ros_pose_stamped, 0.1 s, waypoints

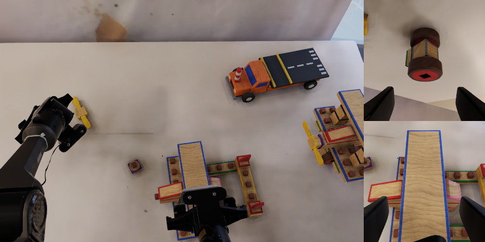R 192 4 150, 73 11 -68, 14 -99 -1, 77. L 416 420 122, 40 50 -77, -77 63 0, 66. Camera 10 47 845, 48 0 -88, -1 -100 0
right_pose: {position: {x: 0.1921, y: 0.0044, z: 0.1498}, orientation: {x: -0.913, y: -0.063, z: -0.401, w: 0.031}}
right_gripper: {position: 0.0771}
left_pose: {position: {x: 0.4158, y: 0.4200, z: 0.1217}, orientation: {x: -0.402, y: 0.849, z: 0.149, w: 0.308}}
left_gripper: {position: 0.0658}

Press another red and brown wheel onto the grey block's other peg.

right_pose: {position: {x: 0.2171, y: 0.0092, z: 0.1298}, orientation: {x: -0.914, y: -0.065, z: -0.400, w: 0.033}}
right_gripper: {position: 0.0786}
left_pose: {position: {x: 0.4260, y: 0.4399, z: 0.0917}, orientation: {x: -0.406, y: 0.846, z: 0.153, w: 0.309}}
left_gripper: {position: 0.0666}
